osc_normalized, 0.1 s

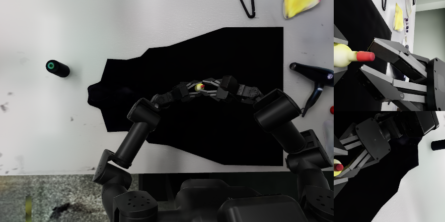R 390 -27 178, 23 67 -71, 94 -33 0, 34. L 395 -21 115, 33 -91 -26, -94 -34 0, 32. Camera 287 202 968, 0 -9 -100, 2 -100 9

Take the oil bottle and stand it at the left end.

[-0.032, -0.062, 0.031, -0.002, 0.014, -0.032, 0.23, 0.017, 0.076, -0.001, -0.001, -0.002, 0.038, 1.00]
